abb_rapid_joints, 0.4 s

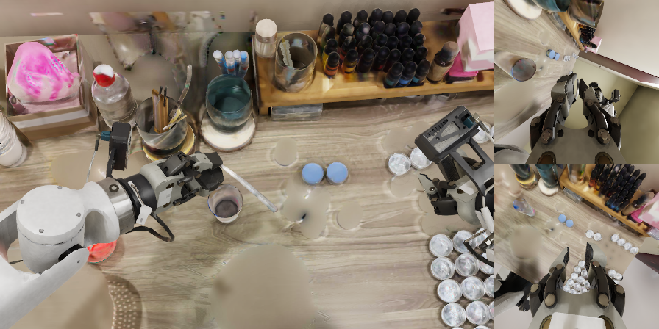R joints -12 -6 6 -120 -10 3 39, 428 -265 232, 53 37 -76, 57 -82 0, 30. L joints 46 -44 -29 -100 -61 16 -8, 463 35 198, 48 -78 -41, 41 -22 89, 3. Camera 188 -6 1032, 31 -1 -95, -3 -100 0
T_ROB_R: MoveAbsJ [-11.8,-5.6,5.9,-120.4,-9.7,3.0,39.0], vmax, fine, tool0;
T_ROB_R: g_MoveTo 29.6;
T_ROB_L: MoveAbsJ [46.4,-44.2,-28.9,-100.1,-61.0,16.0,-8.2], vmax, fine, tool0;
T_ROB_L: g_MoveTo 3.3;

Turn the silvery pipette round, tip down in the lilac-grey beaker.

T_ROB_R: g_MoveTo 29.9;
T_ROB_L: MoveAbsJ [53.1,-44.9,-33.5,-99.7,-74.9,13.2,-7.3], vmax, fine, tool0;
T_ROB_L: g_MoveTo 0.0;
